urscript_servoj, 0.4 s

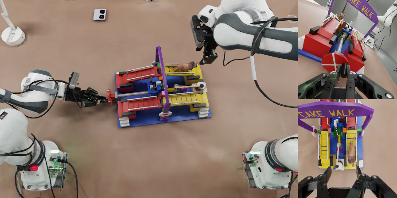R joints 18 -9 16 -131 15 125 -71, 393 -198 265, -7 18 -98, 99 14 -4, 66. L joints 63 43 -65 -160 -75 148 137, 258 251 76, -8 -93 -35, -84 -12 53, 17. Camera -94 15 1027, 35 1 -94, 1 -100 -1
servoj([0.3221, -0.1566, 0.2762, -2.2818, 0.2700, 2.1817, -1.2413]) # right
rq_move(58) # right
servoj([1.0970, 0.7418, -1.1401, -2.7997, -1.3072, 2.5871, 2.3950]) # left
rq_move(205) # left

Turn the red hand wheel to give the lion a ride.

rq_move(59) # right
servoj([1.0576, 0.7817, -1.0827, -2.7846, -1.2979, 2.5993, 2.4353]) # left
rq_move(255) # left
